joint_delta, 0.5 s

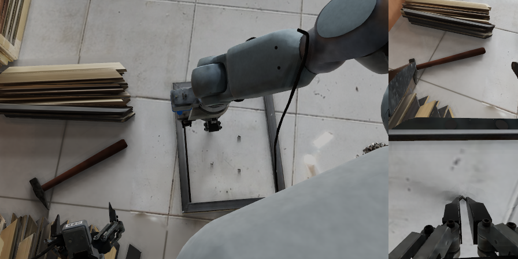R joints 1 74 -97 60 61 -36 -15, 422 -124 12, 0 0 -100, 96 -27 0, 9. L joints 114 -75 -30 -122 -9 15 0, 299 209 235, 80 -13 -58, -16 -99 0, 101. Camera 94 57 1204, 27 -11 -96, -39 -92 0

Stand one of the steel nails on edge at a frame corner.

R513489501522500492499491
